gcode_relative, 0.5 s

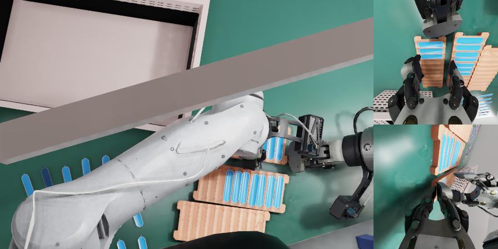R 275 -239 21, 13 80 -58, 9 58 81, 0. L 309 -182 41, -10 -24 -96, -93 36 0, 63. Camera 205 -17 1186, 15 -4 -99, -23 -97 0

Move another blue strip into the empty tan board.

T2 G91 G1 X6.8 Y-10.6 Z-4.8 A-0.6 B0.4 C-0.1 S62.2
